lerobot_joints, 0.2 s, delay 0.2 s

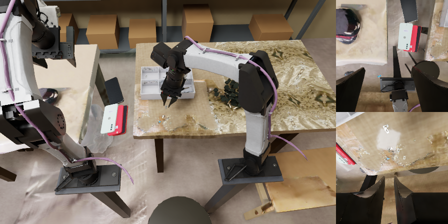R joints 45 111 94 -64 0 68, 249 3 102, 10 11 -99, -38 -91 -14, 16. L joints 11 86 111 -87 4 9, 278 349 304, 47 2 -88, 2 -100 -1, 87. Camera -240 40 777, 55 -4 -83, -6 -100 1
{"right_j1.pos": 45.5, "right_j2.pos": 111.1, "right_j3.pos": 93.8, "right_j4.pos": -64.0, "right_j5.pos": -0.1, "right_j6.pos": 68.4, "right_grip.pos": 19, "left_j1.pos": 11.2, "left_j2.pos": 86.0, "left_j3.pos": 110.5, "left_j4.pos": -86.8, "left_j5.pos": 4.3, "left_j6.pos": 9.2, "left_grip.pos": 100}

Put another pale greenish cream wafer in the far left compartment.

{"right_j1.pos": 46.9, "right_j2.pos": 112.9, "right_j3.pos": 86.0, "right_j4.pos": -61.4, "right_j5.pos": 0.0, "right_j6.pos": 71.7, "right_grip.pos": 20, "left_j1.pos": 11.2, "left_j2.pos": 86.0, "left_j3.pos": 110.5, "left_j4.pos": -86.8, "left_j5.pos": 4.3, "left_j6.pos": 9.2, "left_grip.pos": 100}
